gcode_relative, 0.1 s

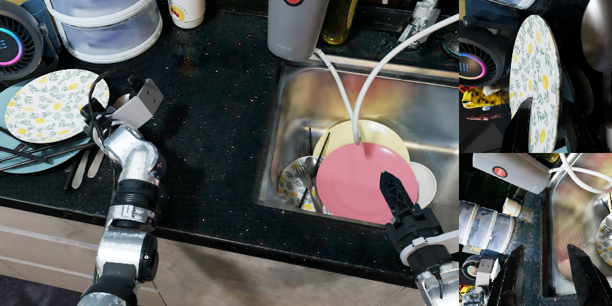R 432 -60 116, 80 58 -16, 18 -49 -85, 41. L 363 459 50, 35 84 -42, 4 -46 -89, 26. Camera 74 11 618, 49 27 -83, 48 -88 0

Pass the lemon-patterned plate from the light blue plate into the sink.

T1 G91 G1 X-0.9 Y1.0 Z0.0 A0.4 B0.2 C0.4 S41.7
T2 G91 G1 X-0.1 Y0.7 Z0.7 A-0.3 B0.0 C0.3 S0.0
